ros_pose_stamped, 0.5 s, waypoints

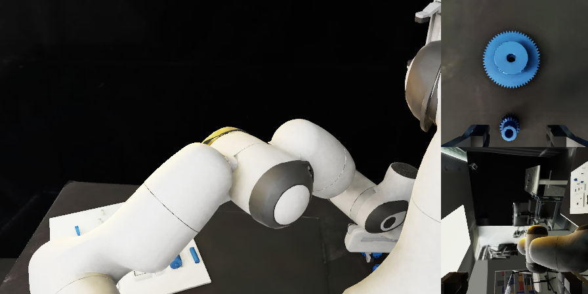R 401 -310 615, -40 91 -11, 4 -10 -99, 78. L 396 -359 43, 1 -1 -100, 0 -100 1, 48. Camera -387 31 880, 84 3 -54, 4 -100 0
right_pose: {position: {x: 0.4013, y: -0.3103, z: 0.6152}, orientation: {x: -0.727, y: -0.153, z: 0.139, w: 0.654}}
right_gripper: {position: 0.0780}
left_pose: {position: {x: 0.3960, y: -0.3588, z: 0.0435}, orientation: {x: 1.000, y: -0.001, z: 0.006, w: 0.007}}
left_gripper: {position: 0.0478}

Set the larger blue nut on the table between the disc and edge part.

right_pose: {position: {x: 0.4011, y: -0.3103, z: 0.6154}, orientation: {x: -0.729, y: -0.152, z: 0.140, w: 0.653}}
left_pose: {position: {x: 0.5041, y: -0.3048, z: 0.1035}, orientation: {x: 1.000, y: -0.001, z: -0.002, w: -0.002}}
left_gripper: {position: 0.0481}
